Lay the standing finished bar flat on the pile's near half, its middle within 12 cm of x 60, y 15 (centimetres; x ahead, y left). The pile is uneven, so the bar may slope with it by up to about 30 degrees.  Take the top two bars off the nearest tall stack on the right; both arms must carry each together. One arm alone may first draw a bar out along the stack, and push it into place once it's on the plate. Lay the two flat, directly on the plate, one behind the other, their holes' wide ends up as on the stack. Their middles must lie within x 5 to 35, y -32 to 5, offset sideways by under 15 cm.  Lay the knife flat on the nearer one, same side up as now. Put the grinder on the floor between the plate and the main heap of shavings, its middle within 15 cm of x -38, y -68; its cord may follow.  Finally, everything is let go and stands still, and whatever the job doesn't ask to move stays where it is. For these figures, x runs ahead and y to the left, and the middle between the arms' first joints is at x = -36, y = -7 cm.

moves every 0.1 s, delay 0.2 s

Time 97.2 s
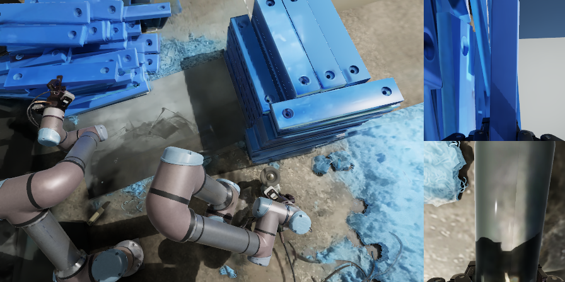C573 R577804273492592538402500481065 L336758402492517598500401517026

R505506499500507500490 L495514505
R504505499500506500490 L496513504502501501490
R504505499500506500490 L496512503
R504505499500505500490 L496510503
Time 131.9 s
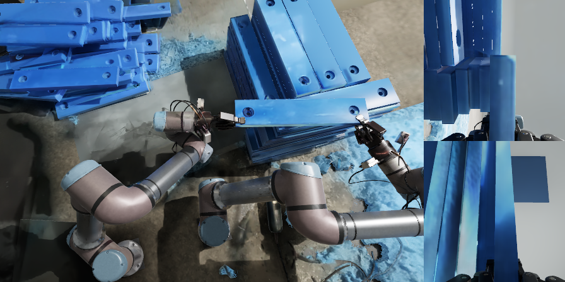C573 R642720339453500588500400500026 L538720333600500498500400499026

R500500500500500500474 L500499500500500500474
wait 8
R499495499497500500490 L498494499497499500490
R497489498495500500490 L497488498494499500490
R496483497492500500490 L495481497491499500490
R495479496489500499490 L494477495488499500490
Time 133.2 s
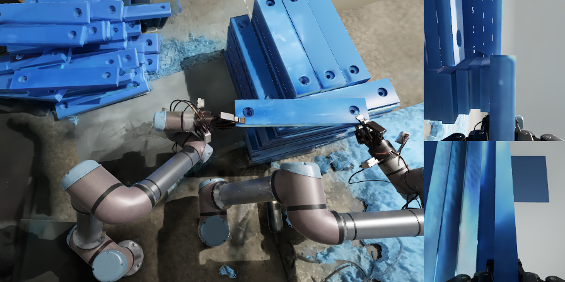C573 R642719339453501588500400501026 L538720334600500498500400500026

R494477495487500499490 L493474495487500500490
R493475494486500499490 L492473495486500500490
R491475494486500500490 L491473495486499500490
R490475495486500500490 L490473495486499500490
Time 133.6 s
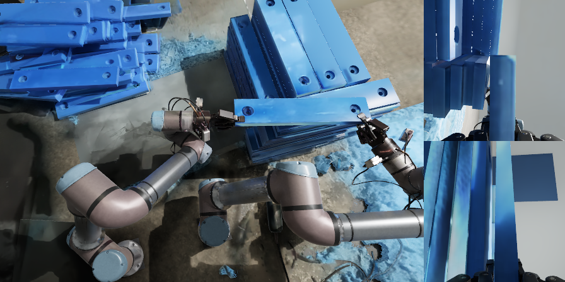C573 R640715338453508588500400509026 L536715333600500499500400509026

R488476495486499500490 L488473496486498500490
R487477496486499500490 L486475496486498500490
R484478497486499500490 L483476497486497500490
R482479499486499499490 L481477497486496500490
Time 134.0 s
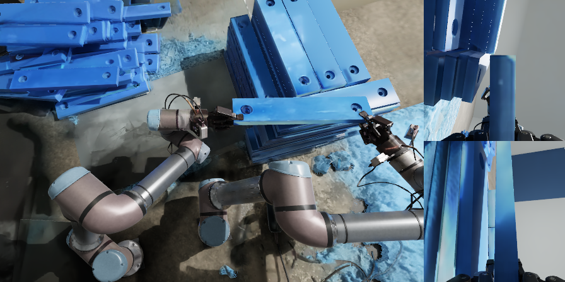C573 R638709337453518586500402521026 L534708332600500500500402521026

R479481500486499499490 L479479498486496501490
R477482501486500499490 L477481499486495501490
R476485501487500499490 L476483499487495501490
R476487502488500500490 L476485499488494501490
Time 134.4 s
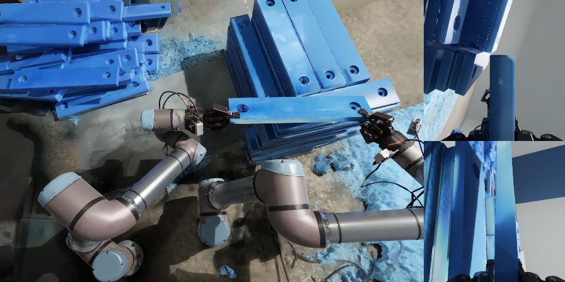C573 R634704337452528583499405532026 L530703331600500502499405532026

R479489502490499500490 L479488499490495501490
R479491502491499500490 L479490500491495502490
R479492502492499500490 L478491500492495502490
R478493503492499500490 L477492501492495502490
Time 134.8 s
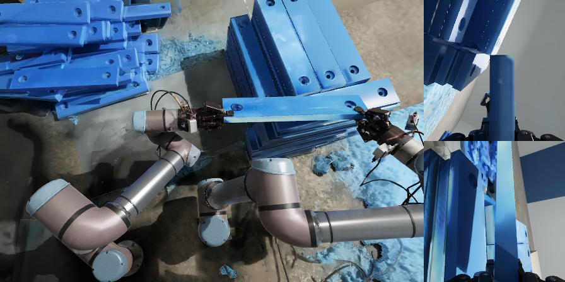C573 R629701337452537580499409541026 L525699331600502507499409541026

R477493503492499500490 L476492501492495502490
R481494503493499500490 L481494501493495502490
R481495503494499500490 L480495501494495502490
R480496504495499500490 L480496501495495502490
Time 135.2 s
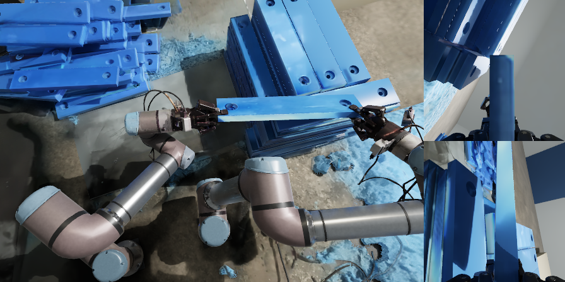C573 R624699338452542577498412547026 L520697331599504510498412547026

R479497505495499500490 L478497501495495502490
R477497505495499499490 L477497502495494502490
R476497506495499499490 L476497502495494503490
R476497506496499499490 L475497502495494503490
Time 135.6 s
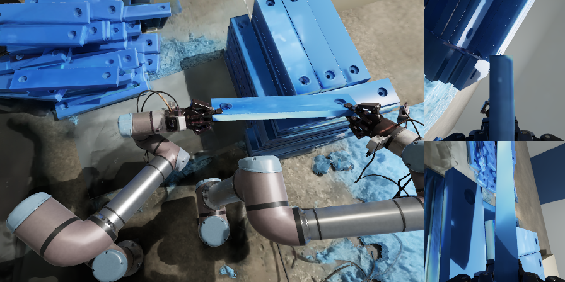C573 R619698338451546574498414551026 L515696331599506514498414551026

R476497506496499500490 L475497502495494503490
R477497505496499500490 L476497502496495503490
R477498506496499500490 L476498502496495503490
R477498506497499500490 L476499503497494503490
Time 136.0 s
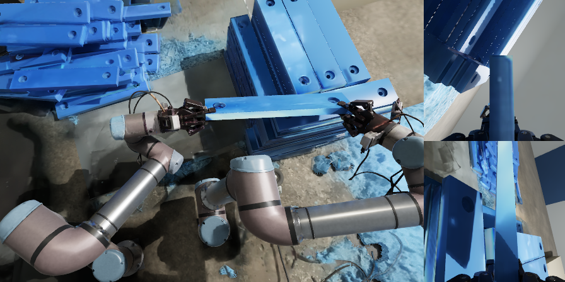C573 R613697340451549572497416554026 L509695332598509519497416555026

R476499507497499500490 L476499503497494503490
R476499507 L476500503498494503490
R476500507497499500490 L476500503498494503490
R476500507 L476500503498494503490
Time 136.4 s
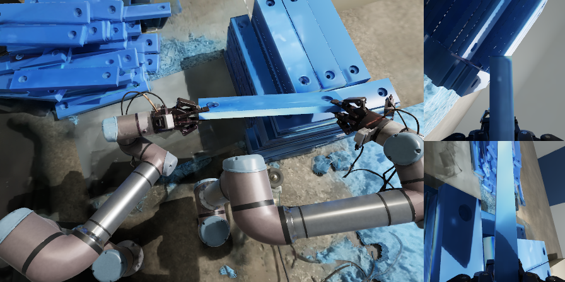C573 R608697341450551570496418557026 L504695332597512523497418557026

R476500507 L475500503498494503490
R475500508498499500490 L475500503497494503490
R481500506 L481500502498496502490
R481500506 L481501502498496502490
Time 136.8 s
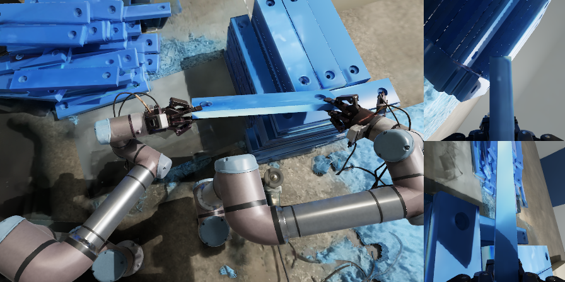C573 R602696343450552569496419558026 L498695333595515527496419558026

R481500506498499500490 L481501502499496502490
R479501507 L479501503499495503490
R478501508 L478501503499495503490
R477501508499498500490 L477501503499494503490
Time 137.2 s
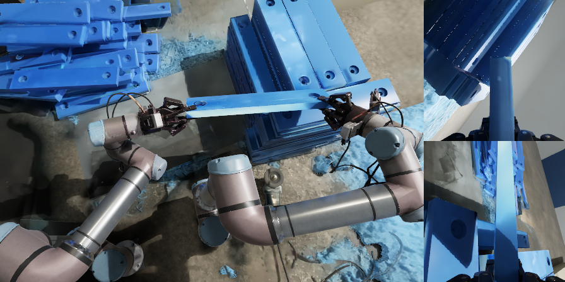C573 R597696344449553568495420559026 L494695334594517531495420560026

R476501508 L476502503499494503490
R476501508 L476502503499494503490
R476501508499498500490 L476502503499494503490
R482500506 L481501503499496503490
